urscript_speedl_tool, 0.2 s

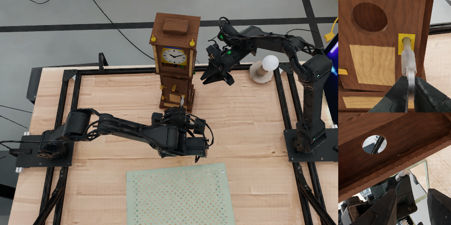R 99 842 508, -79 29 -54, 45 87 -19, 20. L 10 867 402, 16 38 91, 99 0 -17, 4. Camera 1009, -3 91 41, 100 4 0

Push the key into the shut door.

speedl(in_tool([0.000, 0.000, 0.000, 0.00, 0.00, 0.00]), a=5) # right
rq_move(190) # right
speedl(in_tool([0.011, 0.002, 0.020, 0.00, 0.00, 0.00]), a=5) # left
rq_move(255) # left
